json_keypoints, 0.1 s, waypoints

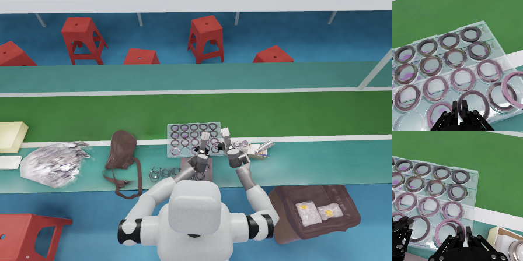R 553 -188 81, 72 14 -68, 23 -97 3, 7. L 550 -67 45, 73 -11 -68, -23 -97 -9, 8. Camera -149 9 1359, 53 -3 -85, -3 -100 1
{"right": {"points": [466.8, -205.2, 163.2, 549.8, -174.7, 81.0, 555.9, -201.0, 81.8]}, "left": {"points": [462.5, -53.1, 126.8, 546.3, -80.2, 44.1, 552.8, -53.3, 46.5]}}

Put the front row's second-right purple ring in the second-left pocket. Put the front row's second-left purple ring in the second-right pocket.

{"right": {"points": [466.5, -205.1, 163.7, 550.4, -178.0, 81.7, 554.9, -197.4, 82.3]}, "left": {"points": [462.9, -52.6, 116.0, 547.7, -75.7, 33.8, 552.3, -56.3, 35.5]}}
